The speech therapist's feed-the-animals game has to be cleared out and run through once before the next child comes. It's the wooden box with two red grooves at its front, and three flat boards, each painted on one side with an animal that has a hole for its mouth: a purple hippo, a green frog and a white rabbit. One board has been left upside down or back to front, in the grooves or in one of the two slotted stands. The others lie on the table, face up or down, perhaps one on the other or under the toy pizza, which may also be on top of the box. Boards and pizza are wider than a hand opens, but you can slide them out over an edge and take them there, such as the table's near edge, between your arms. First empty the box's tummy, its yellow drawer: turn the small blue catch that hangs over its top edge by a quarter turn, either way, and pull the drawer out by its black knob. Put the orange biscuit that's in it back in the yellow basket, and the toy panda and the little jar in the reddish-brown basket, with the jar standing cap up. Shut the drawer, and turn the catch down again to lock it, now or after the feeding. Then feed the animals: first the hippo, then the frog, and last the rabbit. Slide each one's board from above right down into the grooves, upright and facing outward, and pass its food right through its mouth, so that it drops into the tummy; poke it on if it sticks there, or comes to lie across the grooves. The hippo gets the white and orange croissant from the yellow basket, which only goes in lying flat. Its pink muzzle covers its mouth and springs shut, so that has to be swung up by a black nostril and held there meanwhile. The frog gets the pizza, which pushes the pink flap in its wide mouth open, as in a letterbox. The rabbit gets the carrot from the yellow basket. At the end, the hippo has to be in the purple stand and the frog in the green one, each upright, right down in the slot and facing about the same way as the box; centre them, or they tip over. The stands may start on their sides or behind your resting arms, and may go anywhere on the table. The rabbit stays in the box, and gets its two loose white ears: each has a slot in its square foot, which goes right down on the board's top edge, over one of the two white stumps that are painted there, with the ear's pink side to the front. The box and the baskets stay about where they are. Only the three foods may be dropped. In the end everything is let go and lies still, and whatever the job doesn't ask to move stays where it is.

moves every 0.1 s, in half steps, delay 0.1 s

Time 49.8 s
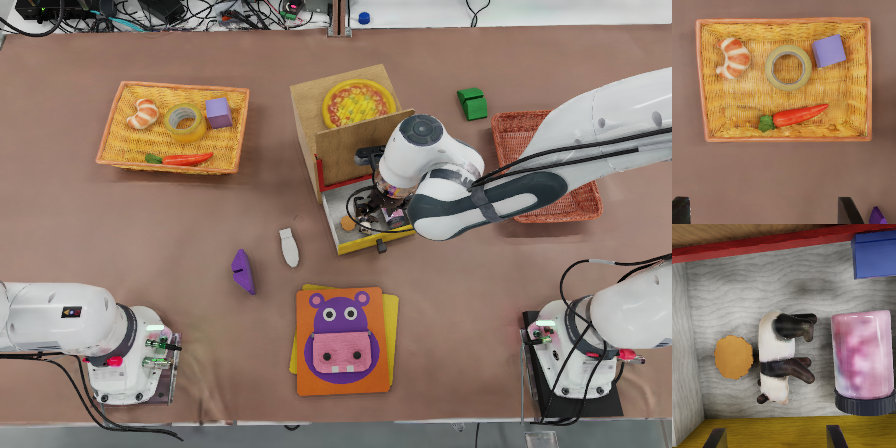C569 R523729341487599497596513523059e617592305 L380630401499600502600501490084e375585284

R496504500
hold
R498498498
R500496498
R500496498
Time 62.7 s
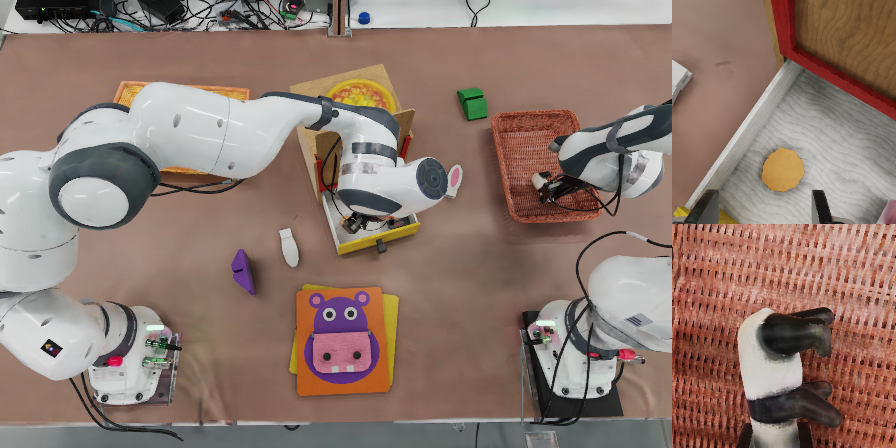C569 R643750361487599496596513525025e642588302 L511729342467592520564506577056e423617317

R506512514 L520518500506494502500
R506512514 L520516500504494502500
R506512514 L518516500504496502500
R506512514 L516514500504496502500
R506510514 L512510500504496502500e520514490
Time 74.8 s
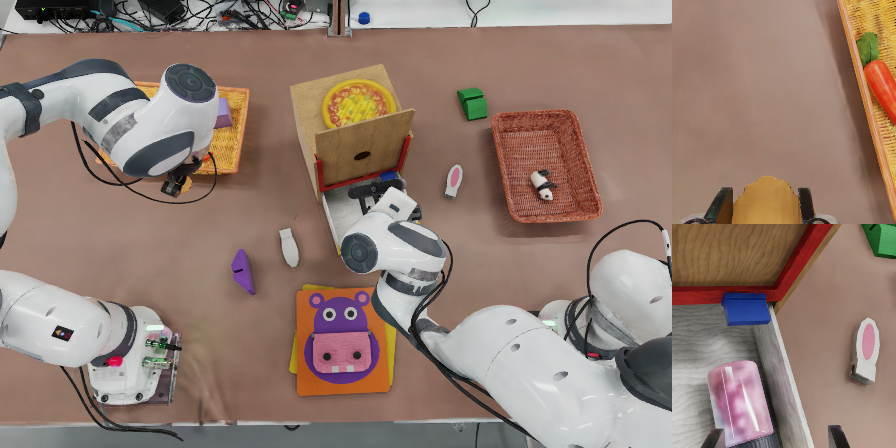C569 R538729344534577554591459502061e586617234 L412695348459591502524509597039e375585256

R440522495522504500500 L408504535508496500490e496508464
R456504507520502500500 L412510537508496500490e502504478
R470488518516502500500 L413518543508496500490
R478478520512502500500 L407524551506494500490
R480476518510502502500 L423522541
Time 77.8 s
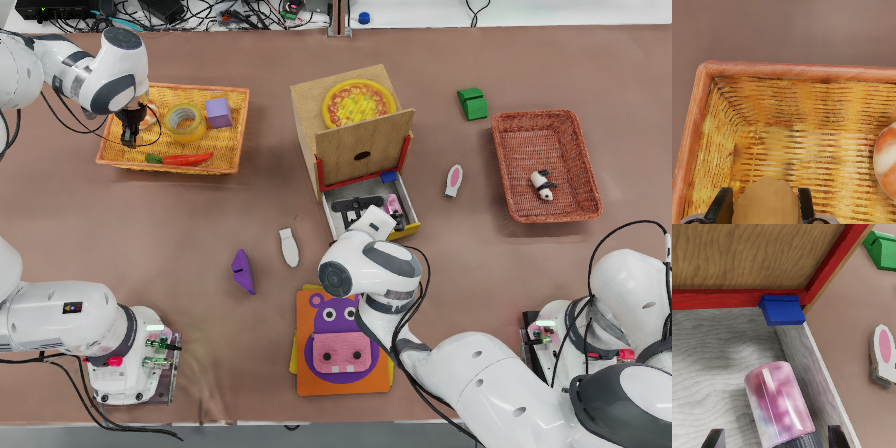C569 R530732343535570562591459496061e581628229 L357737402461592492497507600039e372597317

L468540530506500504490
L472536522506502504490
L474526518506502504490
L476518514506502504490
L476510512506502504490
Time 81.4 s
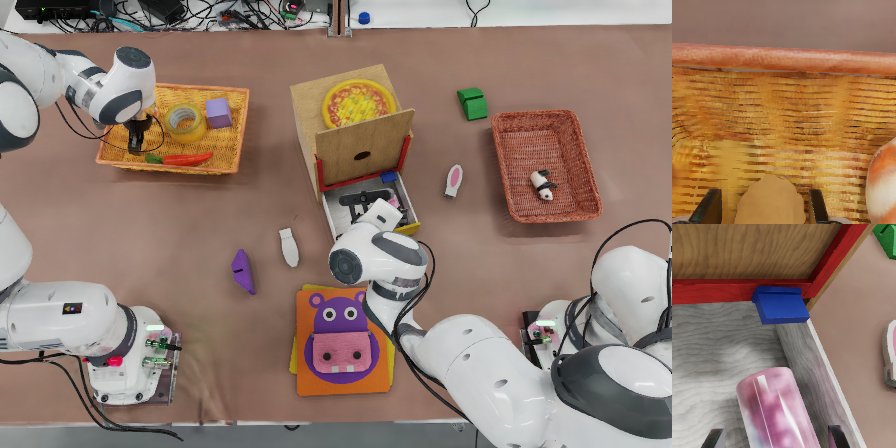C569 R534741351534573560592460496061e577629234 L353752408459591494497505600052e371606328

R510532530504498496500 L518448498
R506526522506498496500 L516452490
R502522516506498496500 L516458486
R500520516506498498500 L516462486496496498500
R502520516 L514466486494496498500
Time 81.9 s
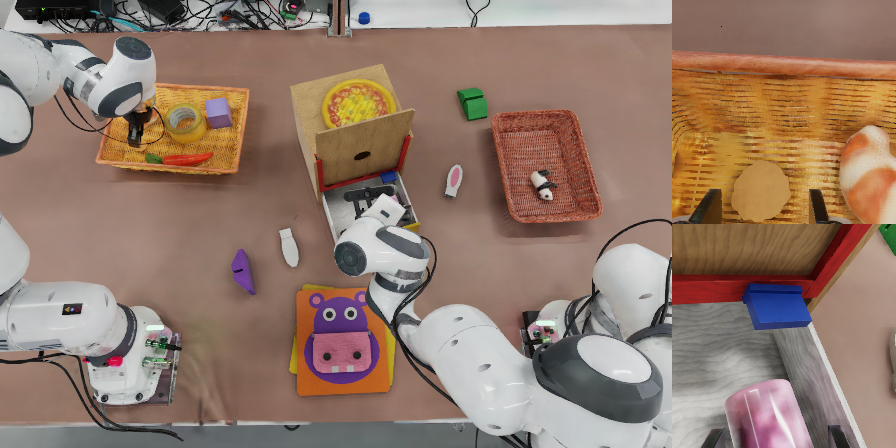C569 R536745354534572560591460496061e574632237 L356745409458591496497503600052e372603325

R502518518 L514468488494498498500
R504518518 L512470488494498498500
R504518518 L512472488494498498500
R504518518 L512472486494498498500
R502516516 L510476486494498496500
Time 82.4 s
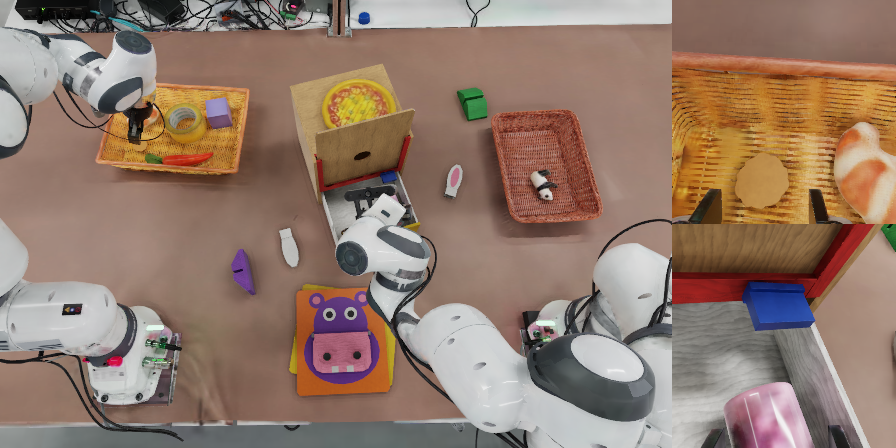C569 R537746355534572560592460496061e573633237 L357741410458591497497502600052e373602323

R502514514 L508480486494500496500
R500512512 L506484486492500498500
R500512510 L506486486492500498500
R500512510 L506488488492500498500
R500512510 L506488488492500496500
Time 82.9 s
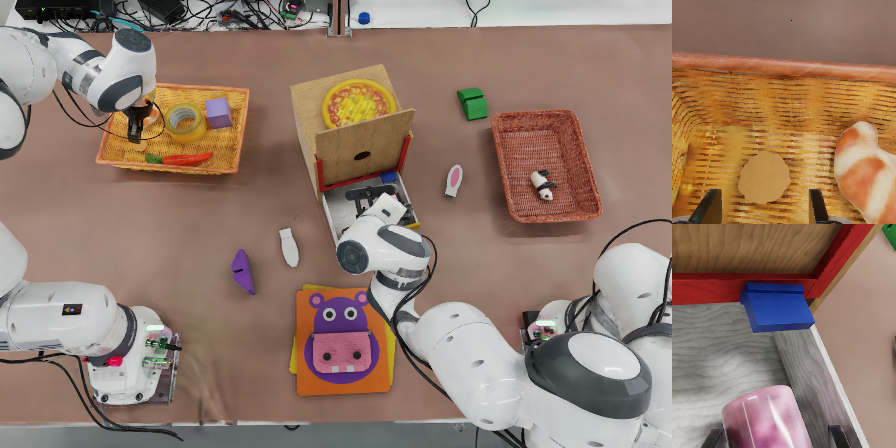C569 R537747356534572560592460496061e573633237 L358740409458591496496502600052e373601322

R498510510 L504488492494500498500
R498506508 L500490496
R494502506 L498496500
R492500502
R492498498 L500504502
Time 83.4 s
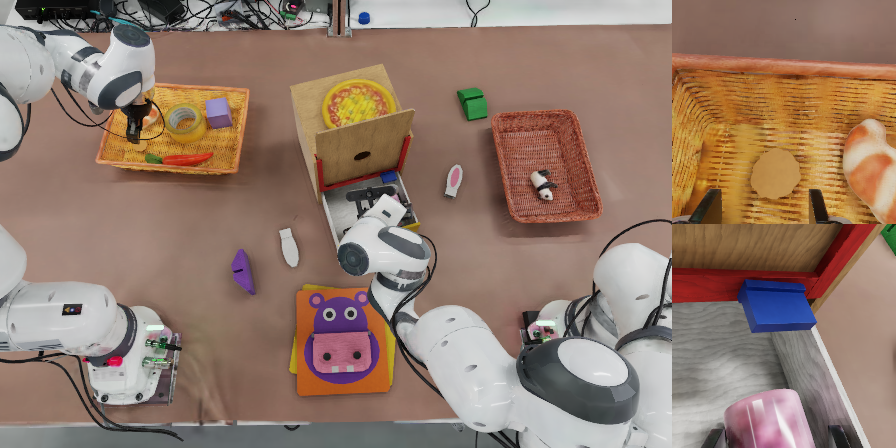C569 R538749357535570562591459496061e572636236 L358738408459591494496505600052e373600321

R494498496 L500504502
R498498496 L498504502
R502498496 L498504502
R504498498 L498504504
R504498498 L500504504
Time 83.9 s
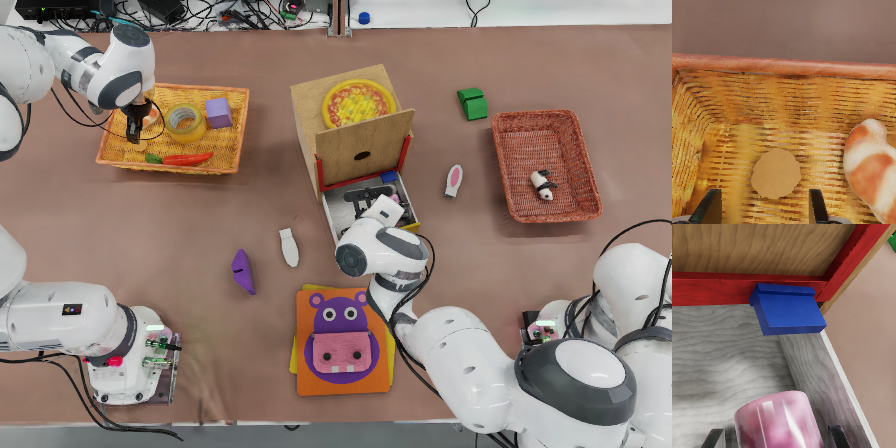C569 R536749357534570563591459496061e572637236 L358738407459591494496505600052e373600321

R504498498 L500504504
R504498496 L500504504
R502498496 L500504504
R502498496 L500504504
R500498496 L500504504
L500504504
L500504504
R500498498498500500460 L500504504
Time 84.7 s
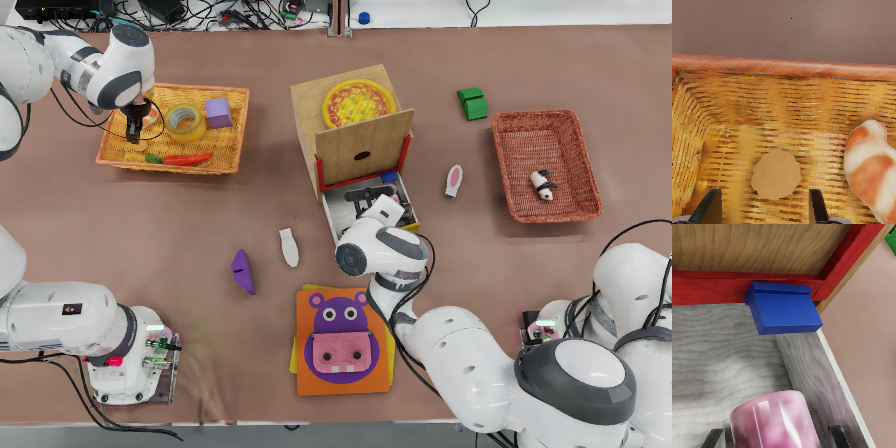C569 R537749357535570562591459496061e572637236 L358738407459591493496505600052e373600321

R500498498498500500460 L500502504
R500498498498500500460 L500502504
R500500496498500500460 L500500504
R500500496498500500460
R500500498498500500460
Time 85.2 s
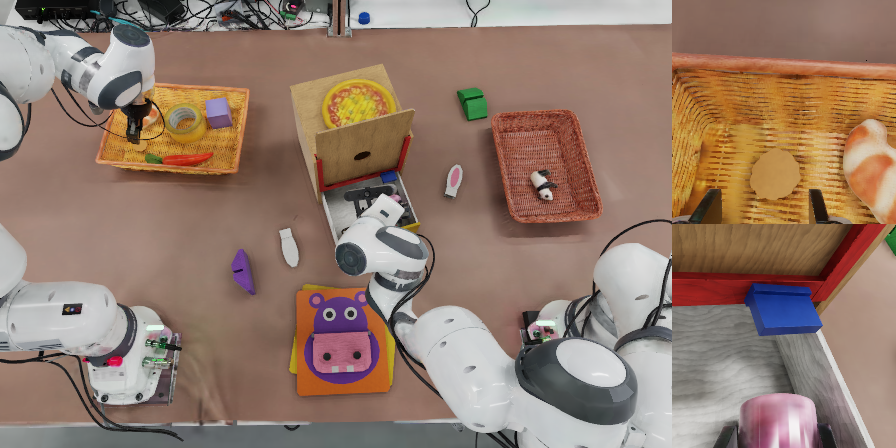C569 R537748357535570562591459496048e572637236 L358738408459591493496505600052e373600321

hold
hold
hold
hold
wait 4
R498474496 L534476480500506496460
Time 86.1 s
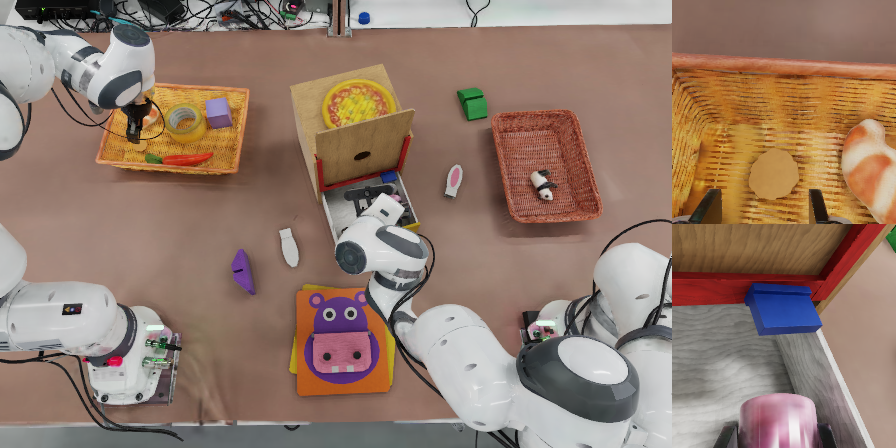C569 R537748357535571561591459496048e572636237 L358738408459591493496505600052e373600321

R496446494 L568450461500512492460
R494416492 L597426441502516488460
R492394488 L607404419502520486462
R496378484 L603392401502520488476
R502368482 L597388391502520488488
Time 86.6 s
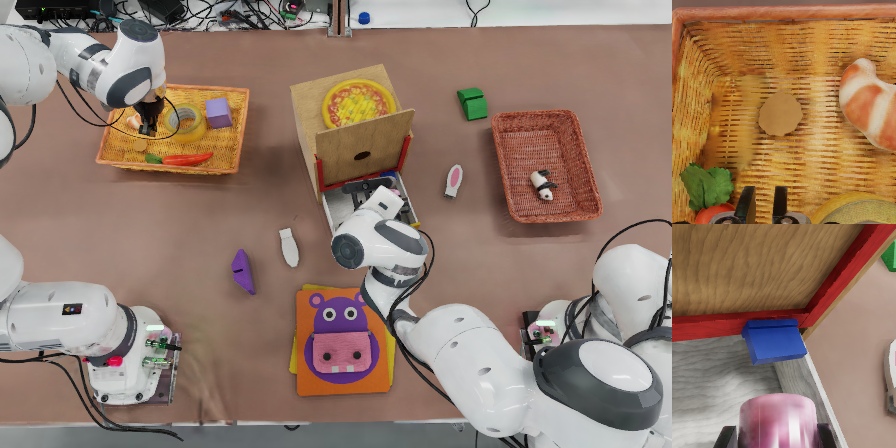C569 R535738357535572561591459496048e575631236 L373732405466594497505505600006e375596315

R528366492498506506490 L593394387502520488500
R550366505492514514490 L591400387500522488500
R578378519486524522490 L589404387500522488500
R594392529482530530490 L587408387500522488500
R602410531478534534490 L585410387502522488500
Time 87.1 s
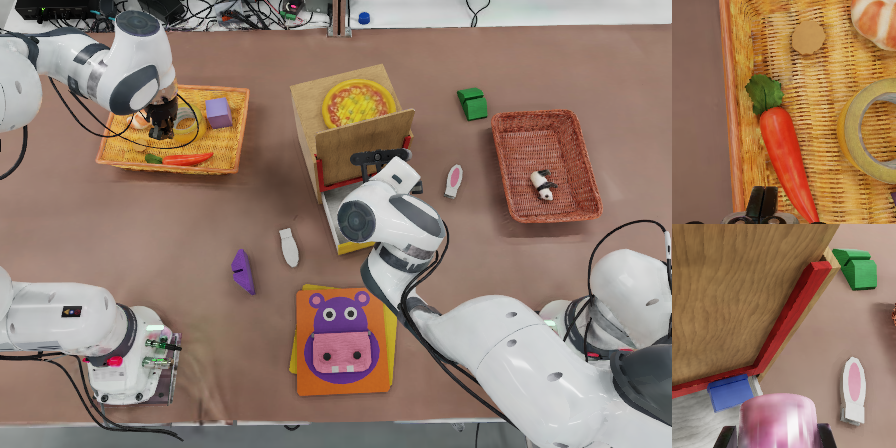C569 R539713359534576555593466489048e585618235 L394715390475597500520505598000e379587293

R600424527476534536490 L583412385502522488500
R584444517478530534490 L569422393502520490500
R566456511482526532490 L557432401500518492500
R552464507484524530490 L547440409500516492500
R530476500490516520490 L527460430500512494500
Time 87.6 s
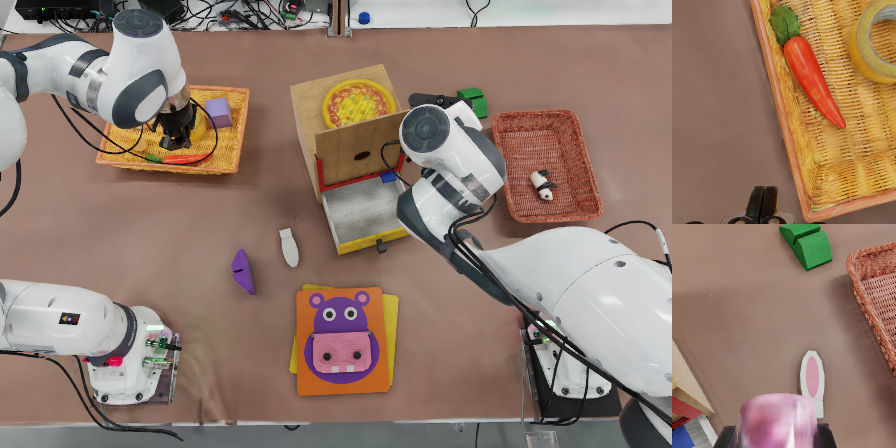C569 R558699367528589537594482472048e596602243 L412700375483599502534504594000e380584273

R530476504492516520490 L525464432502512492500
R532476508494518520490 L529464428500512492500
R540470514492522522490 L537458418500514490500
R530474510494516518490 L527464430500512492500
R530478512494516520490 L529464430502514494500
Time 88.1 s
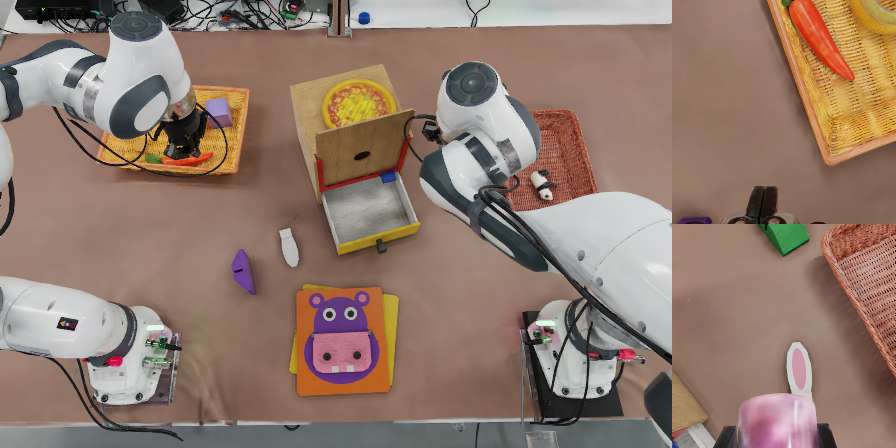C569 R567695370521594527591490461048e601597248 L421694365489599501543504590000e378584263

R530482512492518522490 L535468426502514494500
R538482516490522526490 L545468421502516494500
R526484512494516520490 L531476432502512494500
R528486516494516522490 L535480434504514496500
R530490516492518522490 L539484434504516496500
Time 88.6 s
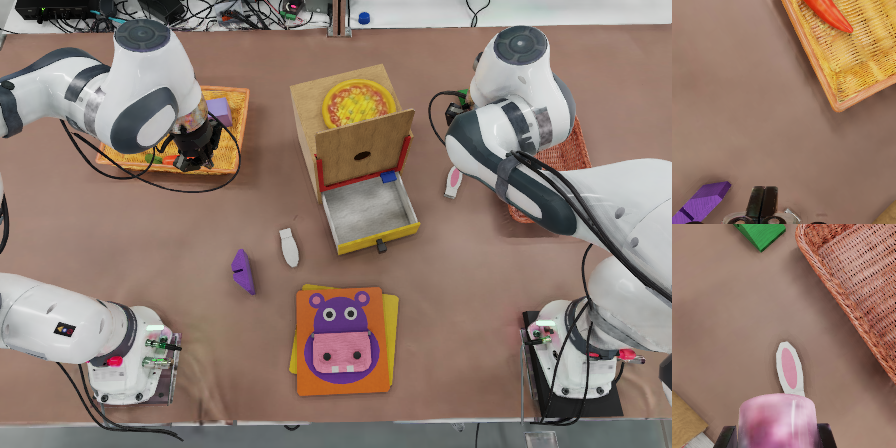C569 R576693374512598518586499450048e605594253 L432688354492600502553502585000e375585256

R538488520490522524490 L551486429504518496500
R528488518494516518490 L537490440504514498500
R530490522494518520490 L539496444506514500500
R532492524492520522490 L545504447508514502500
R540492528492522524490 L557508445508516502500
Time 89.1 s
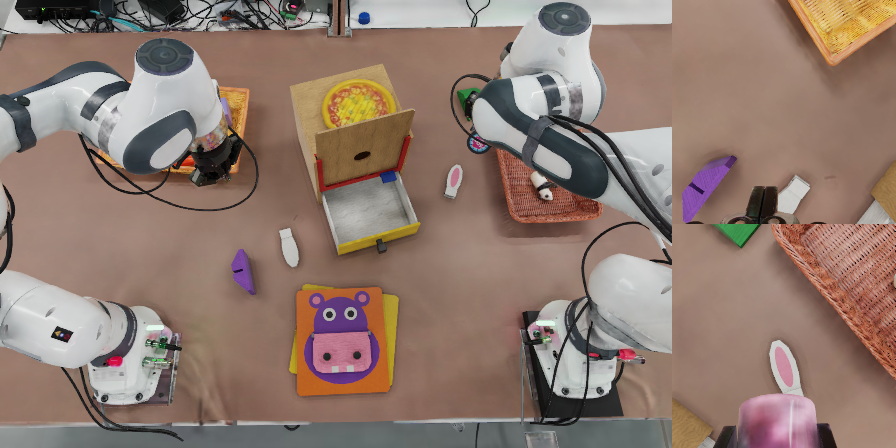C569 R584693377502599510579504439048e609590259 L443688345492600504563502578000e374586253

R530490524494518518490 L545506457508512500500
R532492526494518518490 L552514467510510500500
R530494526492520520490 L560524475512510502500
R536494530492522524490 L572534475514512504500
R526490528494518520490 L556532483512508506500
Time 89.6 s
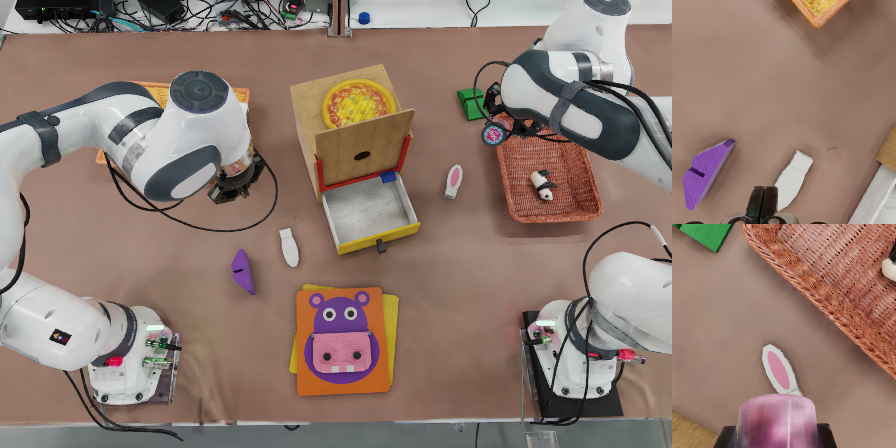C569 R593695380492600504570508429048e613588266 L454690337491599510572500569000e376586253

R528492532494518520490 L560538489512510508500
R528494534492520522490 L566540495514510508500
R534494538492522524490 L578546495516512508500
R524490534494518520490 L564538497512508506500
R526494538494518522490 L568540495512508506500
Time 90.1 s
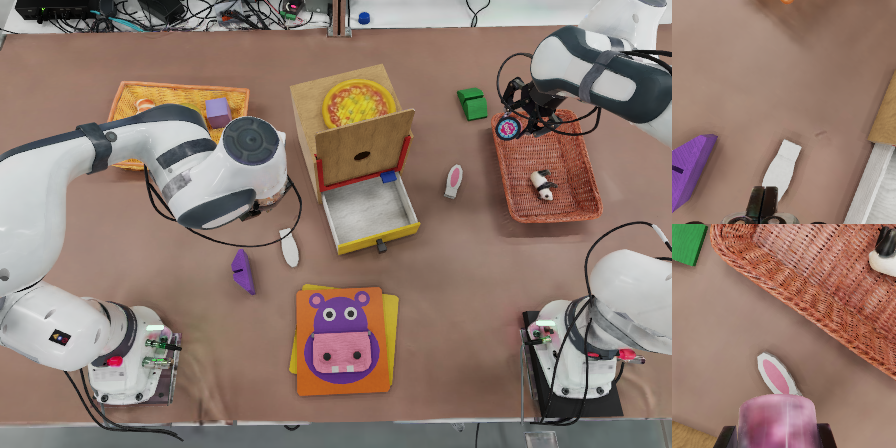C569 R601698383482598499561510421048e618586273 L463696333486597518578500563000e381585258

R526496538492520522490 L570542499514510508500
R533500542492522524490 L580546499516510508500
R524496538494518520490 L566538499512506504500
R528502540494518522490 L572542495512506504500
R527508542492520524490 L572546497514508504500
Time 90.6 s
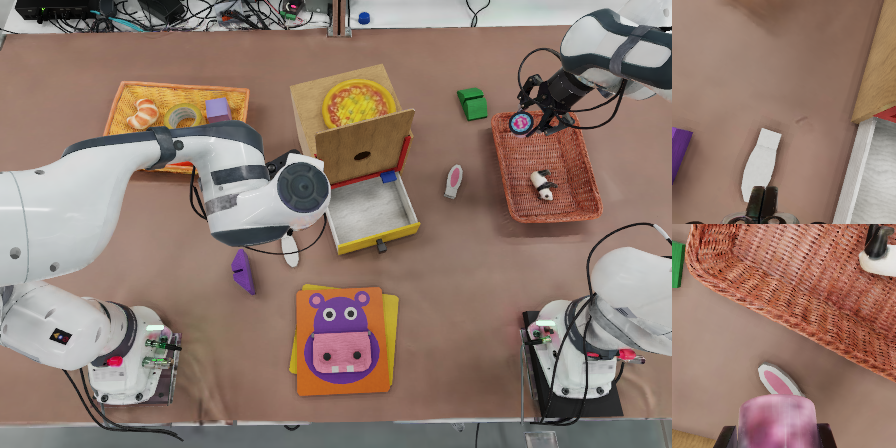C569 R610702387470595495549511413048e626585283 L476704330482594527583500555000e389585272

R535514544492524524490 L580550493518508506500
R526506540494518520490 L564542491512504504500
R529512544494520522490 L568546485510504506500
R531518546494522522490 L570548485514506508500
R537524550492524524490 L578552483518508510500
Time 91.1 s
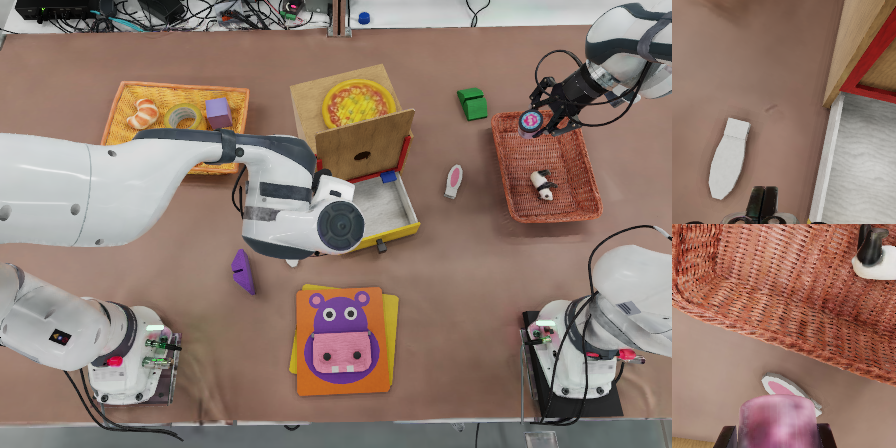C569 R618708391458590493537510408048e636586294 L487711328480591537587499549000e398589287

R529516546496520518490 L564544481514506506500
R531524550494522520490 L568548481514504506500
R535530554494522520490 L570550487518506508500
R541538557492526522490 L576554487522508508500
R533526552496522516490 L564546487518506506500
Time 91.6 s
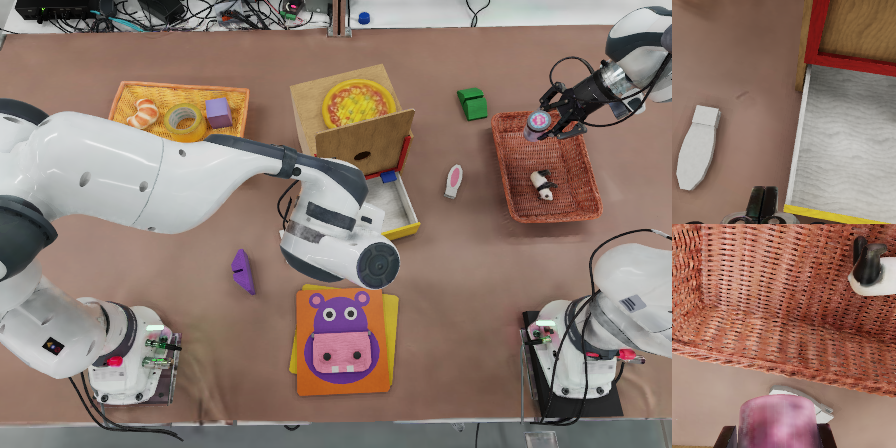C569 R626717394446584492525506403048e649590304 L499719324479586546590500543000e410597298

R535534554494524518490 L566550483518504506500
R537538556494524518490 L568550485522506506500
R545546559492528518490 L578552485526508506500
R535534554494524514490 L566544485522506504500
R531540554496522514490 L570548481522506506500
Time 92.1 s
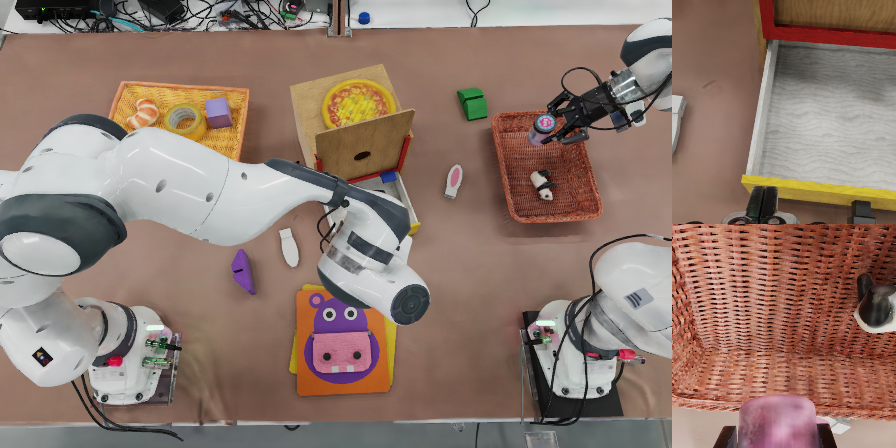C569 R633726398437577493514502401048e660596312 L509726321477581554593501538000e423607301

R525544552496520512490 L574548483524506506500
R525552550496520510490e537548546 L582550483526508506500
R519536546498516506490e524536534 L566542485522506502500
R511532542500512502490 L564542483522506502500
R502524540504508500490 L560536487520506502500
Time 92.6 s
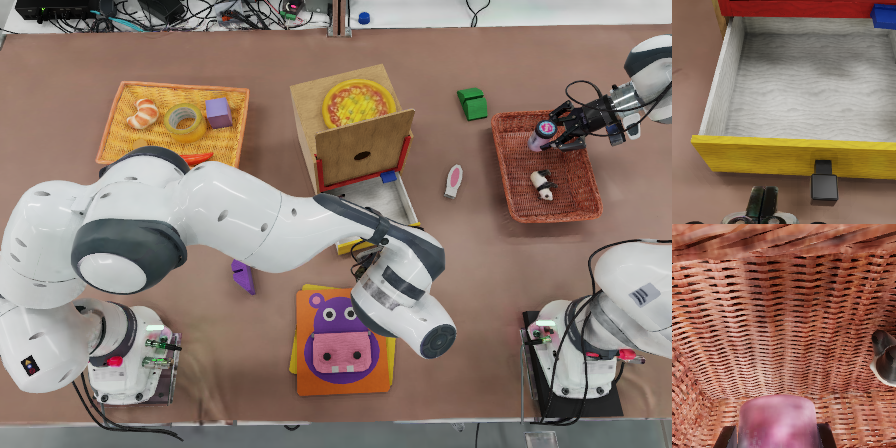C569 R639739401430571495505497400048e670606320 L521735316476573564595502532000e437621297

R498518536506506498490 L558530491520506502500
R498514532506504496490 L554526489520506500500
R500510532506504496490 L548522491518506500500
R502504532506504496490 L542518491516506500500
R504502532506504496490 L536512494516506500500
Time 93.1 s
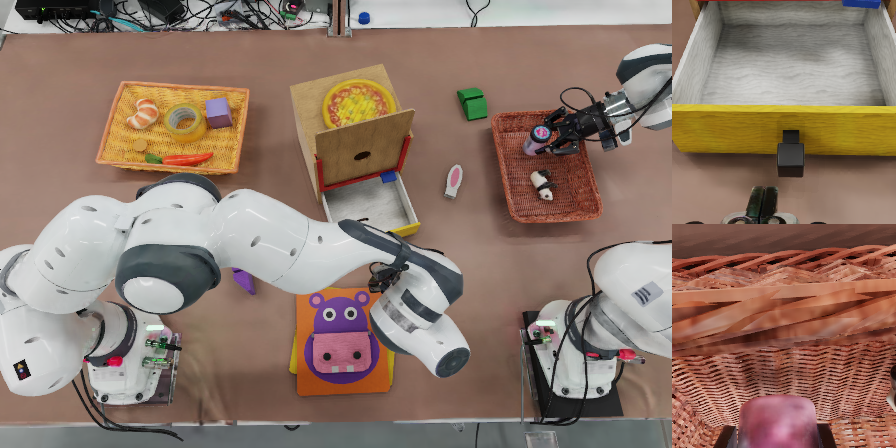C569 R638744401429571495504497400048e673610324 L528740314476569569595502531000e444629294

R504496530506504496490 L528504496514506500500
R504496530506504496490 L522500498512506500500
R504498530506504496490 L516496500510506500500
R504496530506504496490 L514494500510506500500
R504500530506504496490 L514494500508506500500
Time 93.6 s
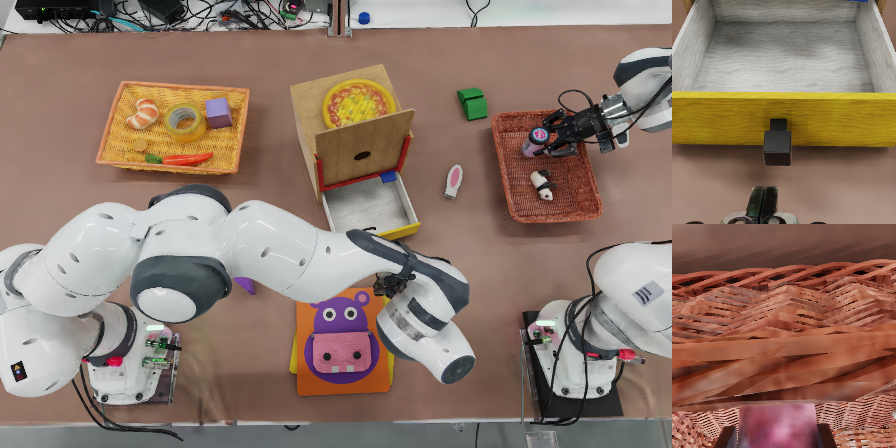C569 R638747402429571496504497400048e674611325 L530742314476567570595502531000e447633291

R502502530506504496490 L512494500508506500500
R502498530506502496490 L510496498508504500500
R502494530506502496490 L506498498506502500500
R504490530504504496490 L504500498
R504490530504504496490
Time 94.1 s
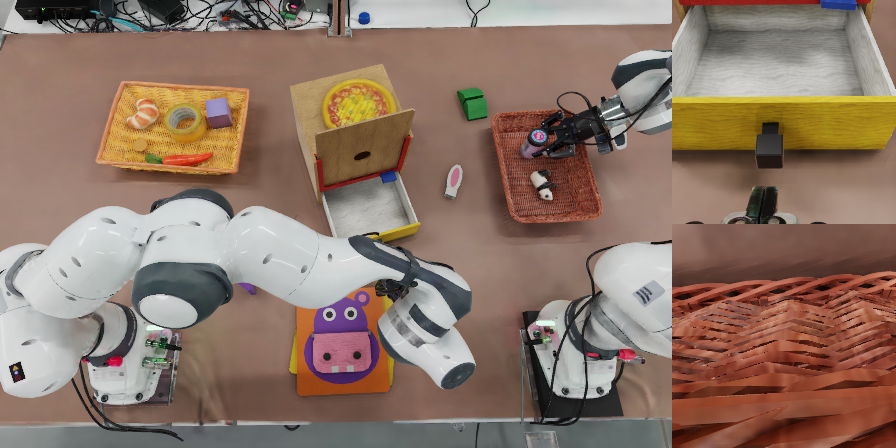C569 R638749402429570496504498400048e674612325 L532741313478564573596501528000e447634290

R504490530504504496490
R504490530504504496490
R502490528504504496490
R500490518
R500494508
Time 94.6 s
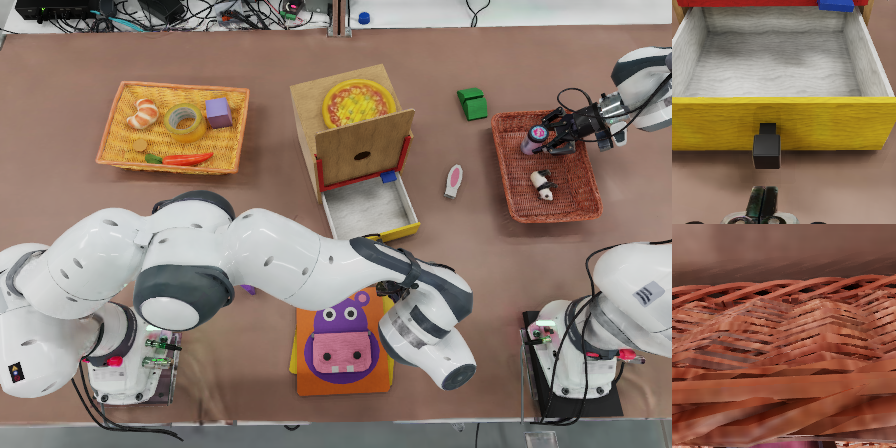C569 R639748405430571498503500400048e674613326 L532741314478564574596501528000e448635289

R500496500
R502496496
R502496496
R500496496
R500496496
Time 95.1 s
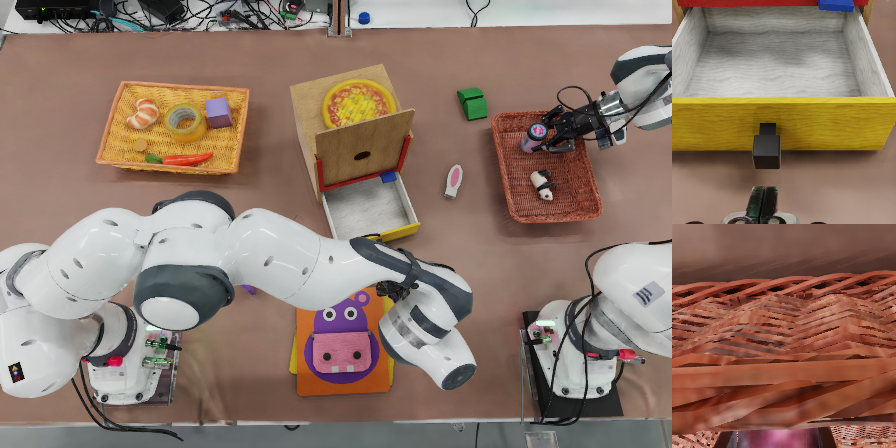C569 R639748406430572499502500400048e673612326 L532741314478564574596501528000e448635289

R500496496
R500496496
R500496496
R500496496
R500496496
R500496496
R500496496
R500496496
R498498494
R498498494
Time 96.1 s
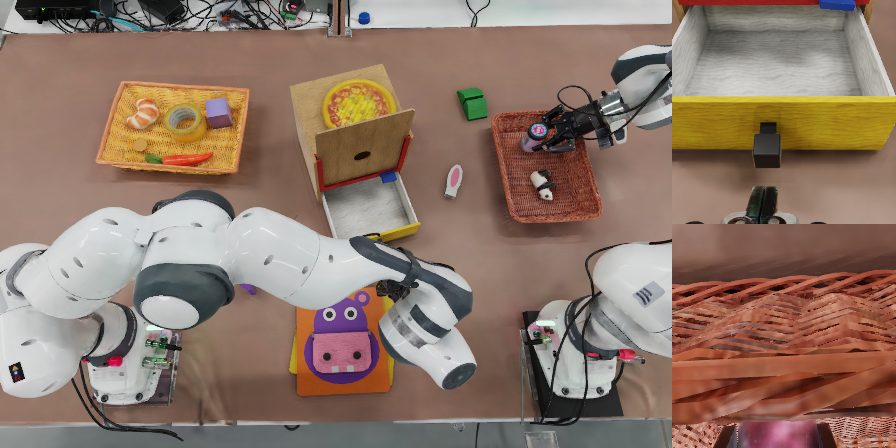C569 R639747406431572499502500400048e673612326 L532741314477564573596501529000e448635290

R498500494
hold
hold
hold
hold
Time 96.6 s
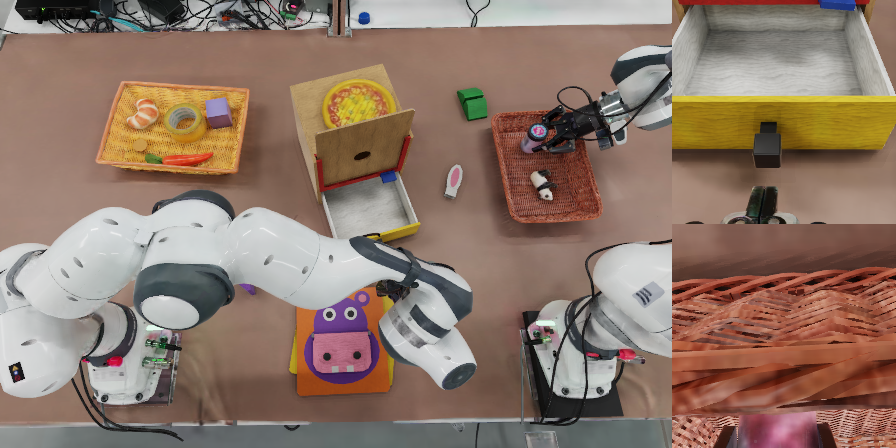C569 R639747405431572498502500400048e673612326 L532741314477564573596501529000e448635290

hold
R500500502500500500520 L494516516
R500500502500500500520 L488534534
R500500502500500500520 L485538546
R500500502500500500515 L489536554
R522478502 L495524550
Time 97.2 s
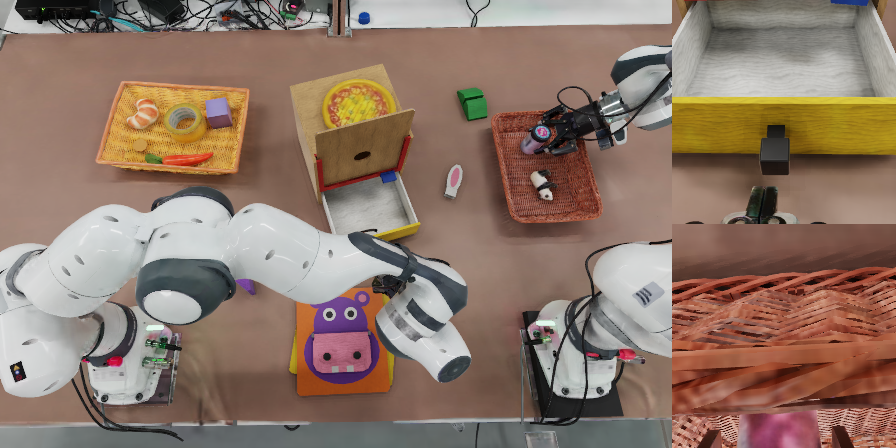C569 R639747405431572498502500400067e673612325 L529745317476564573595502530000e447635292

R542456503 L499510544
R548448501 L504502532502506496500
R560436499 L499498542502506496500
R564432499 L493494558504506498500
R558442501 L491490562504506498500
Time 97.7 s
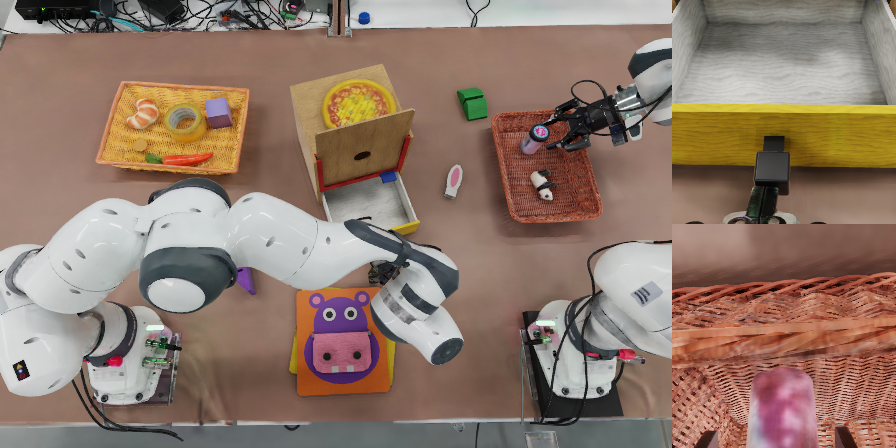C569 R646739406430572501500501400068e673608321 L528748324476566572595502531000e446635296

R562442499498494500500 L487488574504506498500
R566442499496494498500 L485484578504506498500
R562452497496492498500 L485482572504506500500
R548470495496492498500 L483480578504508500500
R532490494494492498500 L481480586504508502500
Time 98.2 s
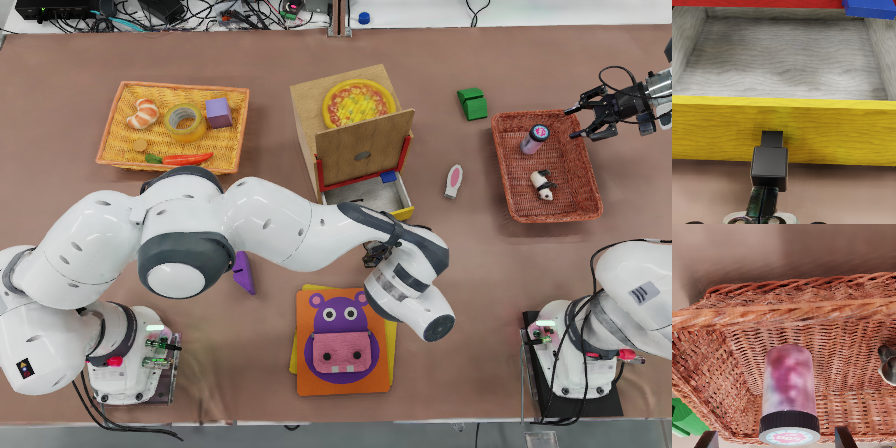C569 R655728407430571502499502400068e672604317 L525750334476566571595500532000e444634300

R518504492494492498500 L485480568504510502500
R512510492494492496500 L485478568504510502500
R512510494494492496500 L485478564504510502500
R512510494494492496500 L485478564504510502500
R510508498496494498500 L489478552504508502500
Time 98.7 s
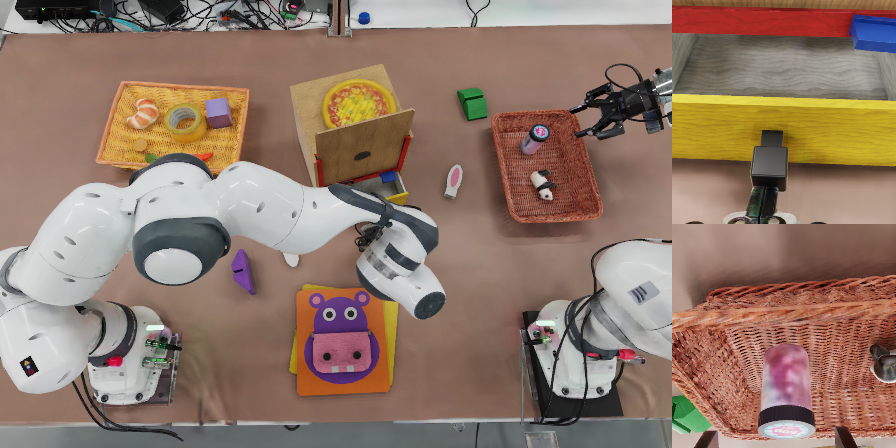C569 R657727405430572500501501400068e672604316 L522750345476566571595500532000e442633304

R508506504 L491478548504508502500
R504508506 L493478544504508502500
R500510506 L493478542504510504500
R498508506 L494478540504510504500
R500506504 L494478540504510502500
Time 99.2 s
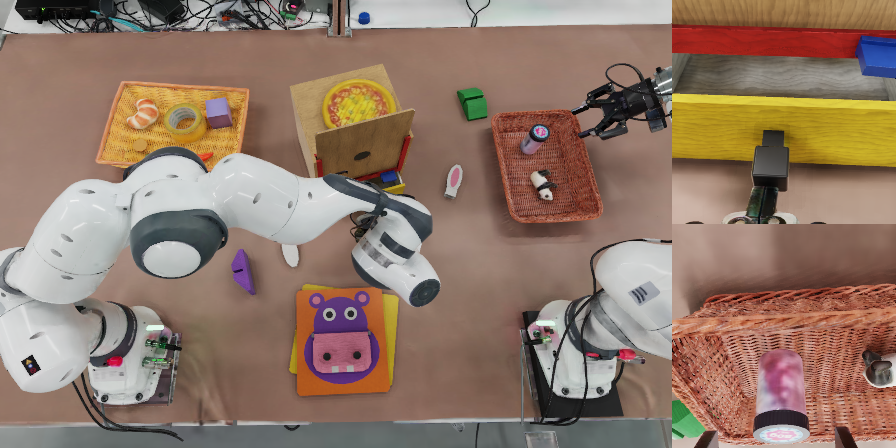C569 R658727406431572498503500400068e673605317 L520750350476566571595500532000e440632306

L496478540504508502500
L496478540504508502500
L496478536504508502500
R500496498 L498478530504508504500
R498496498 L500478524504510504500
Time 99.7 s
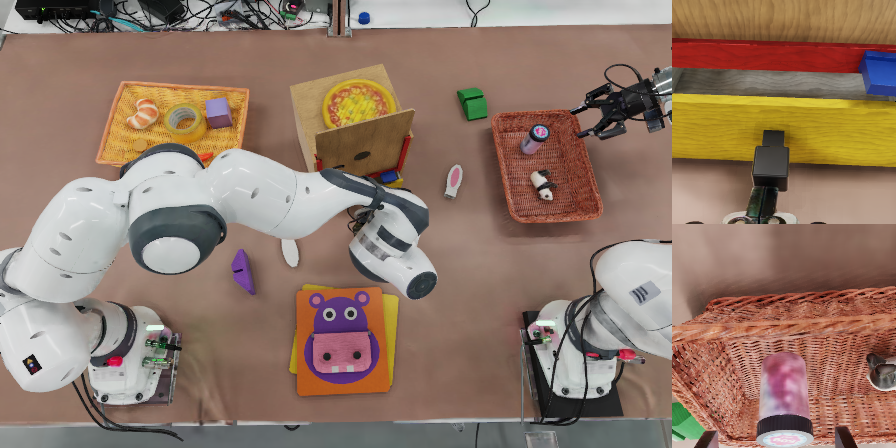C569 R658728406430572498502500400068e673606318 L519750353476566571595500532000e440631307

R498498496 L500478522504510502500
R498498496 L502478520504508502500
R498498496 L502478520504508502500
R498498496 L502478518504508502500
R498498496 L502482512502506502500
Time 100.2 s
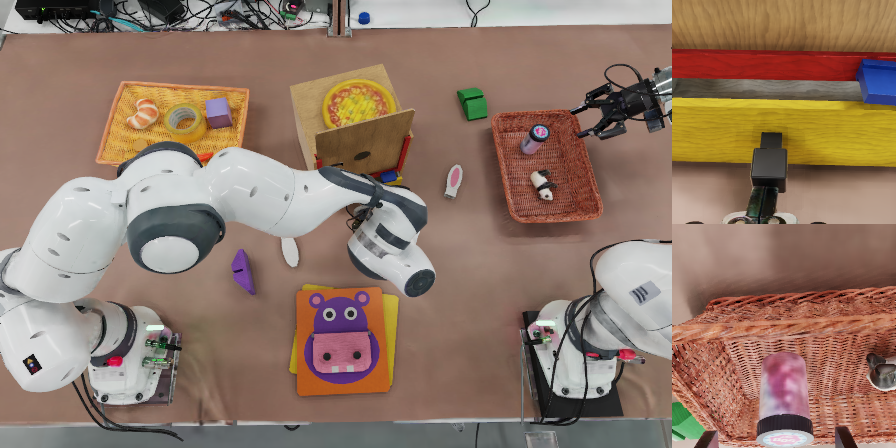C569 R658728406430572498502500400068e673606318 L519749355477565572595500530000e439631307

R498498496 L500488504
R498498496 L500496498
R498498496
R498498496 L502504496
R498498496 L502506496
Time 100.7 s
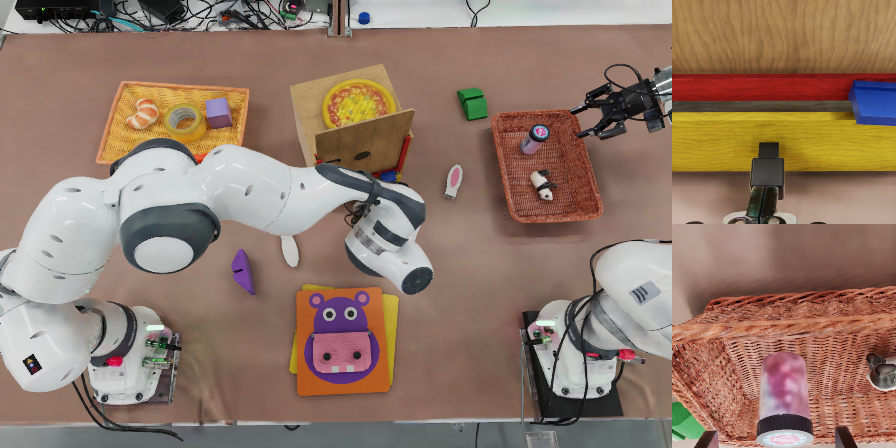C569 R658728406430572498503500400068e673606318 L519746356478564573596501528000e438628307

R498498496 L504504496
R498498496 L504504496
R500498498 L504504496
R500496498 L502504498
L502504498
L502504500
L502504500
L502504500
L502504500
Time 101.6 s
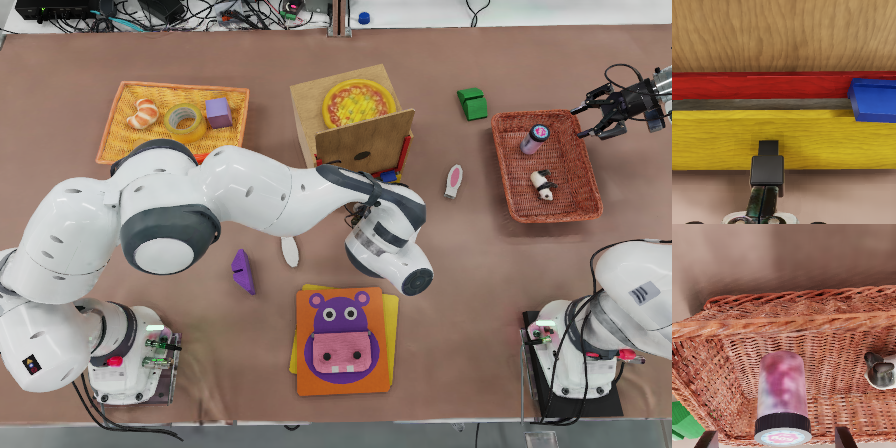C569 R658727406431572498503500400068e673605317 L519746356478564574596501528000e438628307

L502504500
L502504500
L500504506
L498504512
L496504518
L496504520
L496504520
L496502524
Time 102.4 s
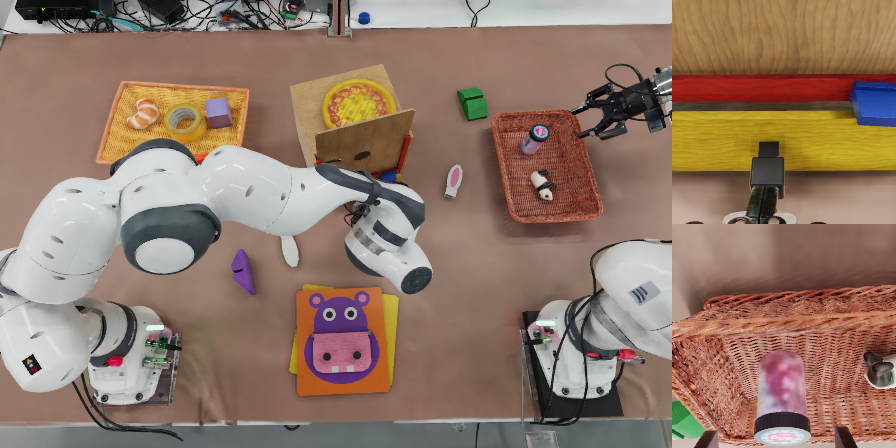C569 R658727406431572498503500400068e673605317 L519747357478564574596501528000e438628307

L494502526
L496502524
L496500520
L498500516
L500500514
